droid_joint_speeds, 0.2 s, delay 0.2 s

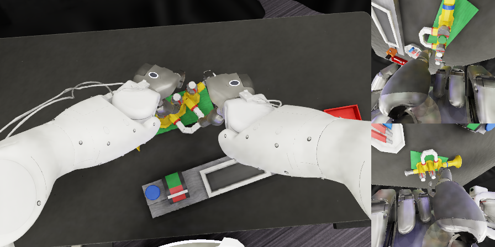R joints 133 -5 -69 106 -20 -31 -24, 480 -71 179, 5 17 -98, -96 29 0, 82, tips -60 -51 202, -59 -146 199, -28 -76 99, -8 -78 92, 10 -84 81. L joints 110 -8 -56 81 -47 -15 -16, 523 3 128, 1 -17 -99, 99 -16 4, 42, tips -47 74 201, -45 125 201, -19 77 101, 2 79 94, 19 86 84. Camera 241 7 956, 25 -2 -97, -10 -100 0

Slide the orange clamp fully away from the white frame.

[0.06, -0.27, -0.20, 0.06, -0.41, 0.01, 0.21, 0.12, 0.000, 0.000, 0.000, 0.000, 0.000, 0.000, 0.000, 0.000, 0.000, 0.000, 0.000, 0.000, 0.000, 0.000, 0.000, 0.00, 0.00, 0.00, 0.00, 0.00, 0.00, 0.00, 0.53, 0.000, 0.000, 0.000, 0.000, 0.000, 0.000, 0.000, 0.000, 0.000, 0.000, 0.000, 0.000, 0.000, 0.000, 0.000]
